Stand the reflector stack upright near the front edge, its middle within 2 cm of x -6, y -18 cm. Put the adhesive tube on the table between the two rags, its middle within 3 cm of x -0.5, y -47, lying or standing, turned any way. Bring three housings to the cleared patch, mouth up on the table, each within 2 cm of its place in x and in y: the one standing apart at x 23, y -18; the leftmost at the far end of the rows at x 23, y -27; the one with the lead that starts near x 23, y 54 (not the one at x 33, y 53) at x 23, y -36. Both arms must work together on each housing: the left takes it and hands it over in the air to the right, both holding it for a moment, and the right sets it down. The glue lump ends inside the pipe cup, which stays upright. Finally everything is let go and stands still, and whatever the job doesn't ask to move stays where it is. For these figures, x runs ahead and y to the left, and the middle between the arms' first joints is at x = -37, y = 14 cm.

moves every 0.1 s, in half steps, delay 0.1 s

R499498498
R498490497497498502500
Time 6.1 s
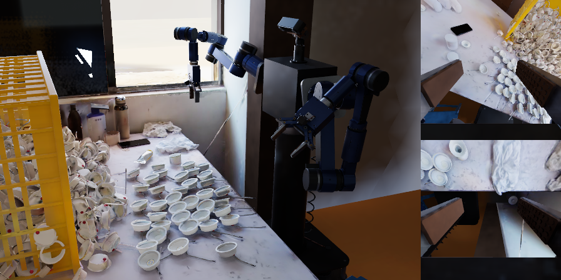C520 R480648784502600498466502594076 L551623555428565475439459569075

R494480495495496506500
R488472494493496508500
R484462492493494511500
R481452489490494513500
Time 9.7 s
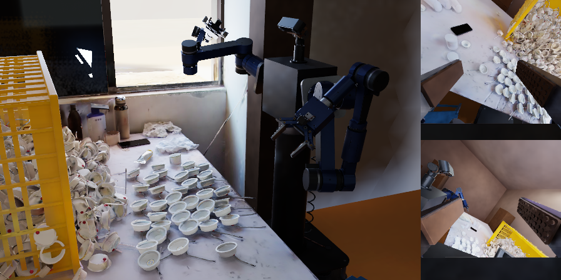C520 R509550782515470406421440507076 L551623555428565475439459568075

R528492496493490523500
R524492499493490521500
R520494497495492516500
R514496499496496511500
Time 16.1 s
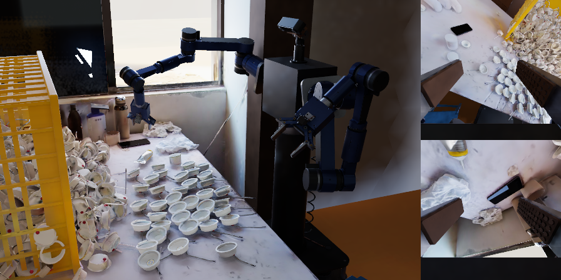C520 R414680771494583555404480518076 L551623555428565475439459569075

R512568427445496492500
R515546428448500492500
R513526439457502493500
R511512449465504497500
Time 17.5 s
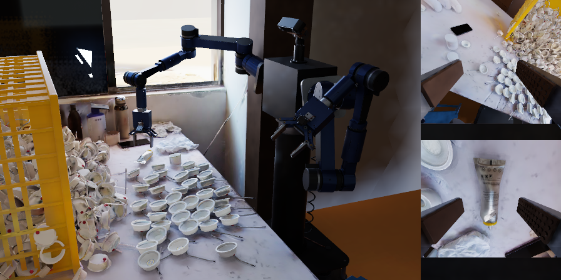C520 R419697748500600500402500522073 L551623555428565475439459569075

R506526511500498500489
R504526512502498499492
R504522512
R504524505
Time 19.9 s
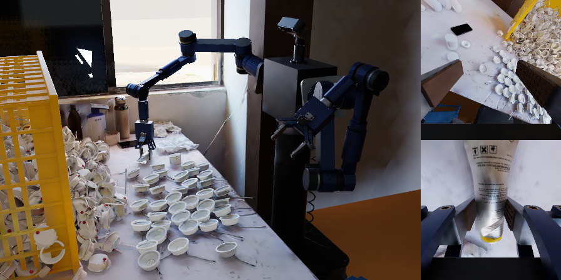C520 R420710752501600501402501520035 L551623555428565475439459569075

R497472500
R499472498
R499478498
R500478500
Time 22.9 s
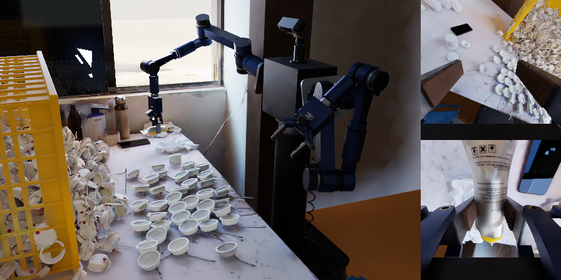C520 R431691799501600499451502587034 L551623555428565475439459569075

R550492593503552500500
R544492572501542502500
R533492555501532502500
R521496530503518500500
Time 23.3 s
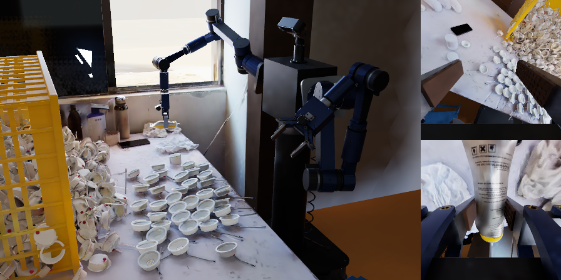C520 R440690816500600499485501599034 L551623555428565475439459569075

R507498512503506500500
hold
hold
hold
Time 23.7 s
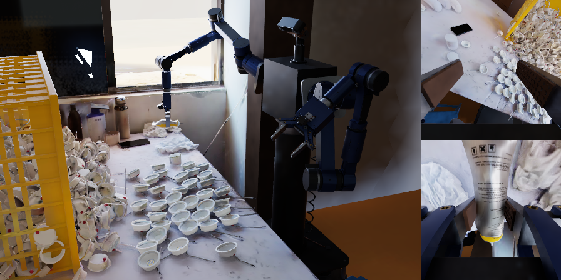C520 R442689819500600500491500600034 L551623555428565475439459569075

hold
R500512500
R500524500
R503528500
R503528500
R501528502
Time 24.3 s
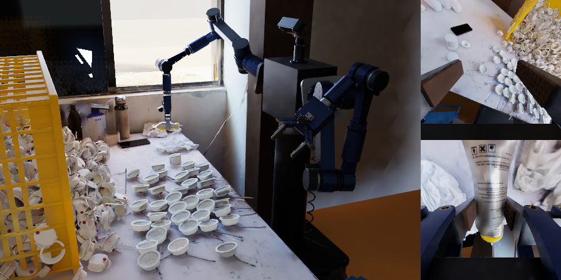C520 R442694819500600500491500600034 L551623555428565475439459569075

R501528502
R503522500
R503522500
R500526500
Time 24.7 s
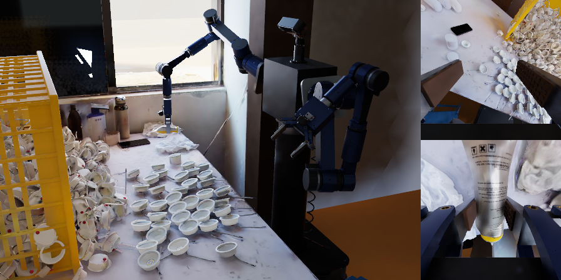C520 R442699819500600500491500600034 L551623555428565475439459569075

R500528500
R500528500
R503528500
R503528500
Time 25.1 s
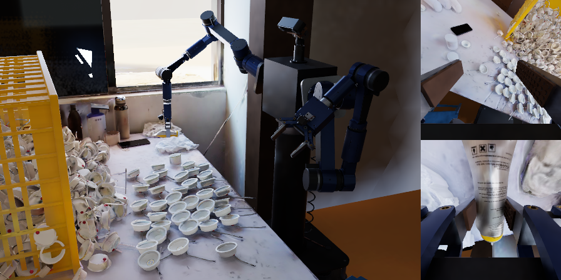C520 R442705819500600500491500600034 L551623555428565475439459569075

R501518502
R501518502
R500524500
R502516499
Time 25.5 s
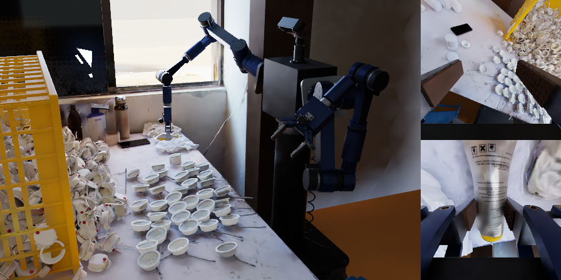C520 R442710819500600500491500600034 L551623555428565475439459569075

R503504500
R501500502500500500526
R500500500500500500526
R500500500500500500519
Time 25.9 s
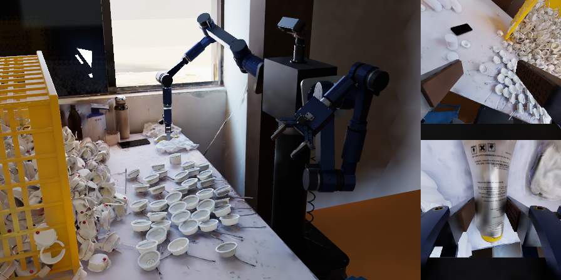C520 R442711819500600500491500600048 L551623555428565475439459569075

hold
hold
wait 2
R500488500
R500476500
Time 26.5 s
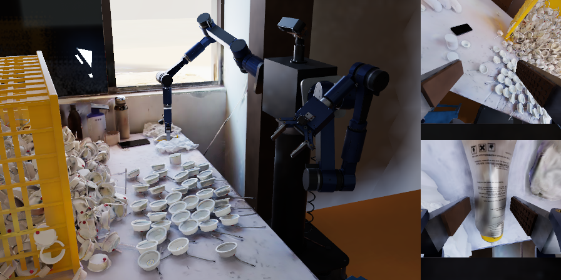C520 R443711819500600500491500600059 L551623555428565475439459569075

R500472500
R497472500
R497472500
R499472498
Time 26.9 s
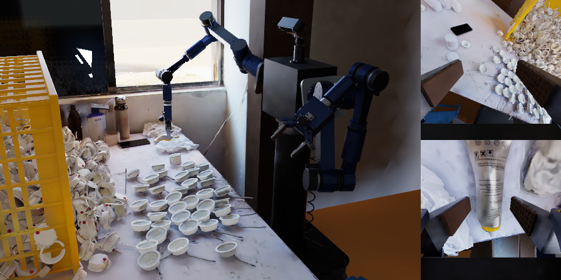C520 R443706819501600501491499600059 L551623555428565475439459569075

R497472500
R497478500
R500478500498500501495
R500474500498500501495
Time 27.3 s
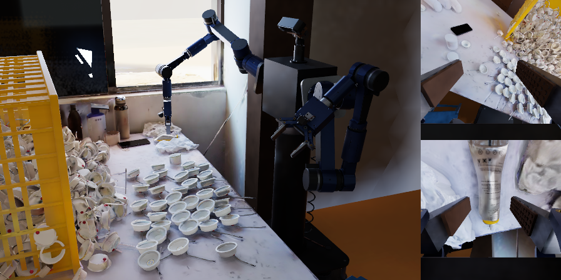C520 R443700819500600500491500600059 L551623555428565475439459569075

R497472500500500500489
R497472500500500500489
R497472500500500500489
R500484500500500500489
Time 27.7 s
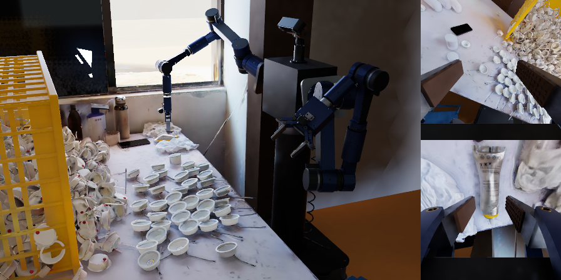C520 R443694819501600500491500600045 L551623555428565475439459569075

R499496498500500500489
R500500500500500500489
R499500498500500500489
R500500500500500500489
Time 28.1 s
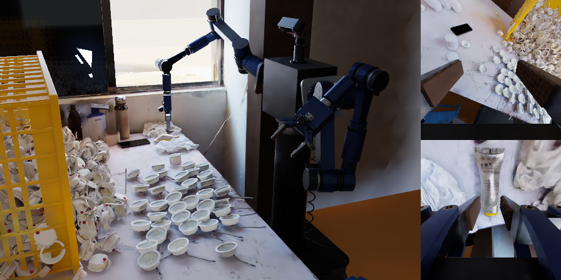C520 R443693819501600500491500600028 L551623555428565475439459569075

R500500500498500501492
hold
hold
hold
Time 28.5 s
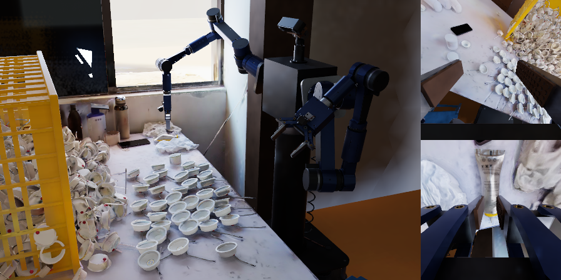C520 R442693819500600500491500600019 L551623555428565475439459569075

hold
R497500500500498500500
R493502498500494500500
R485504494500488503500
R477504493498484504500
R473504491498480504500
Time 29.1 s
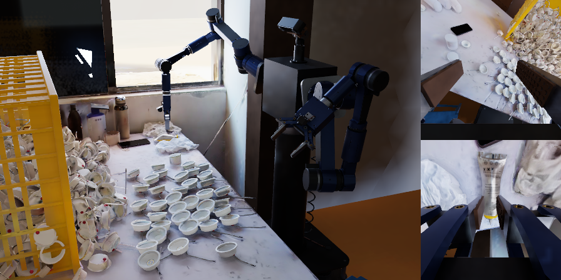C520 R440693819499600499485500599019 L551623555428565475439459569075

R466506489499474506500
R459508486499470506500
R455510484498468507500
R451510480499464508500
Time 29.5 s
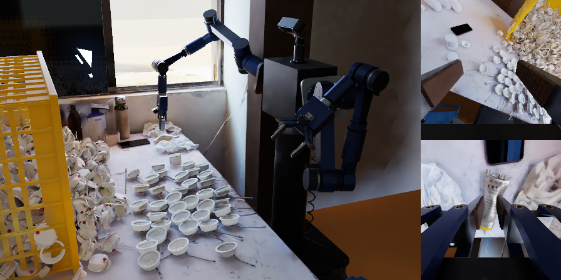C520 R432695816495600498464500593019 L551623555428565475439459569075

R448510479500460510500
R444510477500458510500
R444510477502458509500
R444510473501456512500
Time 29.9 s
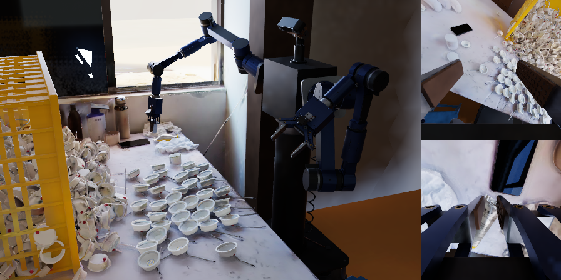C520 R421697812489599496437496578019 L551623555428565475439459569075

R442510471501454512500
R441510473504454512500
R441510473505456514500
R444508470505456514500
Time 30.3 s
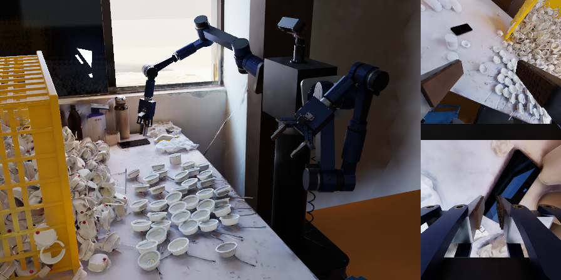C520 R408699806482598492415488551019 L551623555428565475439459569075

R445508469505454514500
R447508471507456512500
R449508471508458514500
R451508470508460514500
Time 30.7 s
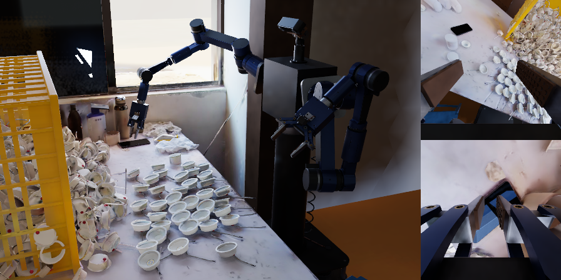C520 R395701800475596490404477517019 L551623555428565475439459569075

R454506473509462511500
R459504474509466511500
R463504475507468512500
R467504477507472509500
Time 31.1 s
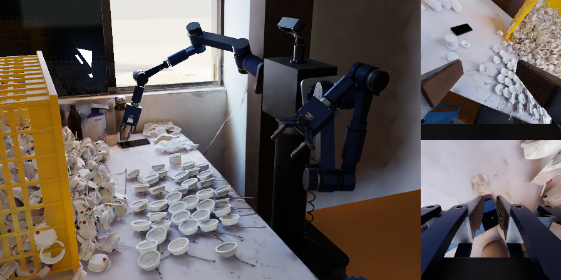C520 R385702794469594488406467488019 L551623555428565475439459569075

R471504482507476509500
R476504483506478508500
R483502488505484506500
R485502491504488505500
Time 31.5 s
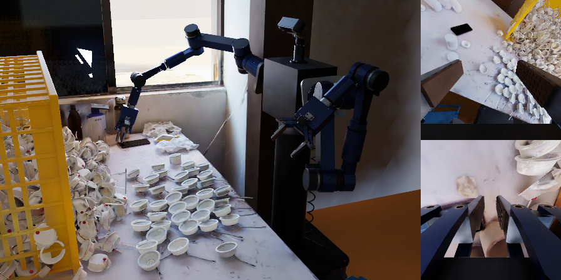C520 R379702790465593486412462470019 L551623555428565475439459569075

R492502496501494502500
hold
hold
hold
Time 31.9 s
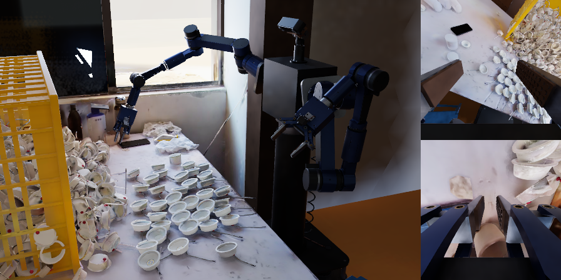C520 R378702789464592486414461466019 L551623555428565475439459569075

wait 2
R502504499
R499508498500502500500
R499508498502504499500
R502508499
R500508497500502500500
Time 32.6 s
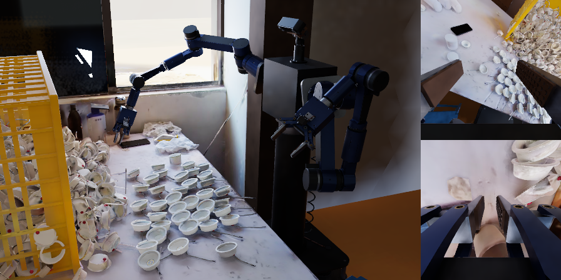C520 R377703789464592486414461467019 L551623555428565475439459569075

R500508500
R500506500500502500500
R500504500
R500504500
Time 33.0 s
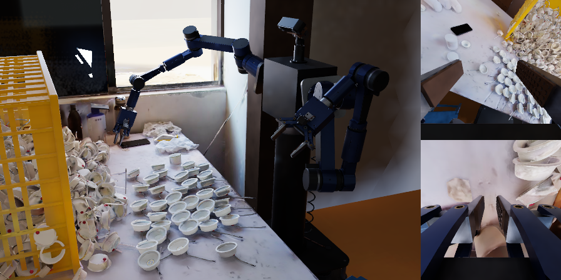C520 R377704788464592487413461468019 L551623555428565475439459569075

R500506500500502500500
R500506500
R500506500500502500500
R500504500
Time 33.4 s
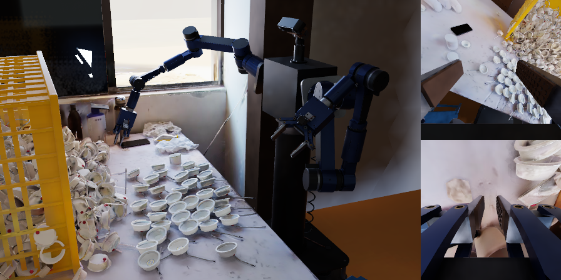C520 R377705788463592487413461469019 L551623555428565475439459569075

R500504497
R500506500500502500500
R500506500
R500504500500502500500
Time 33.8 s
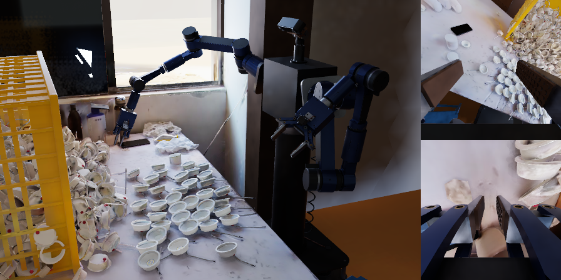C520 R377706788463592488413461470019 L551623555428565475439459569075

R500504500
hold
hold
hold
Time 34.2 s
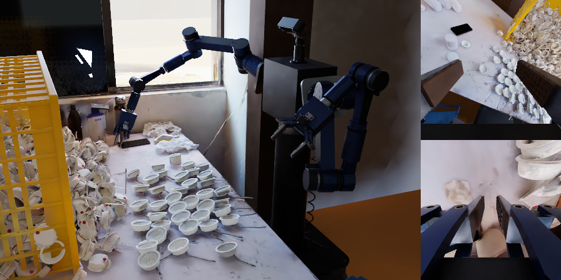C520 R377707788463592488413461471019 L551623555428565475439459569075

hold
R500508500
R500514497
R501516494
R501518494
R504512499
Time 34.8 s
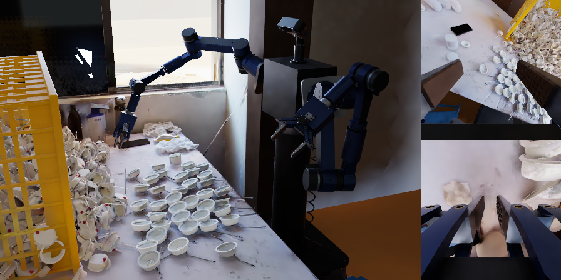C520 R377710787463592488413461471019 L551623555428565475439459569075

R508506501
R514504505
R518504506
R521502504500508500500
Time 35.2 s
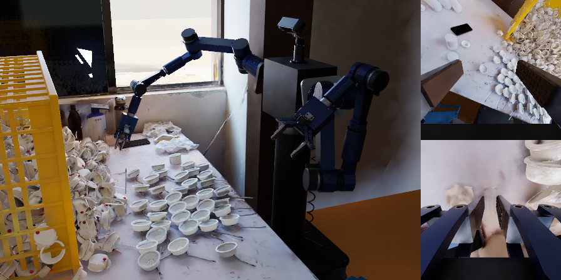C520 R379711787463592488413461471018 L551623555428565475439459569075

R518498504500514500500
R515498503500510500500
R512498503500508500500
R513500500500508500500
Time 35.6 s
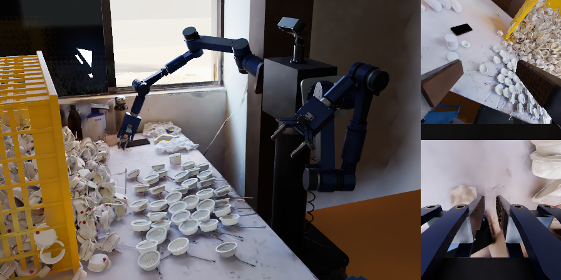C520 R382711788462592491411461478018 L551623555428565475439459569075

R512500499500508500500
R509498498500506500500
R509500498500506500500
R510500500500506500500
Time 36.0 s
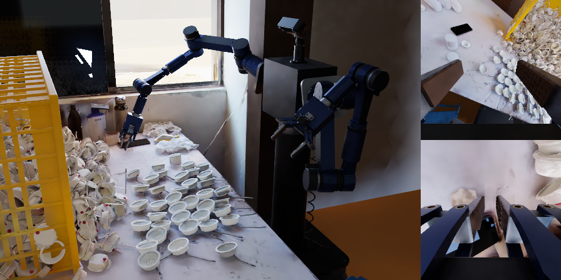C520 R385711788461592493410461484018 L551623555428565475439459569075

R509500498500506500500
R507500499500506500500
R507500499500504500500
R507500499500504500500
